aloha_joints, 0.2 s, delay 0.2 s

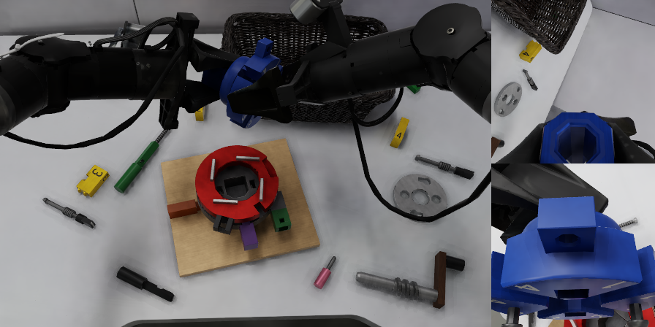R joints 24 97 -77 58 52 -46, 346 -16 255, 20 82 -54, 72 -50 -48, 99. L joints -16 97 -68 -83 48 4, 379 23 244, 34 -86 -39, 39 -25 89, 32. Camera -9 9 698, 50 -1 -87, -1 -100 1
[-0.278, 1.695, -1.189, -1.441, 0.832, 0.068, 0.32, 0.411, 1.691, -1.351, 1.012, 0.905, -0.805, 0.99]

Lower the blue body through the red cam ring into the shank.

[-0.279, 1.694, -1.189, -1.441, 0.833, 0.068, 0.00, 0.406, 1.685, -1.352, 1.012, 0.910, -0.800, 1.00]
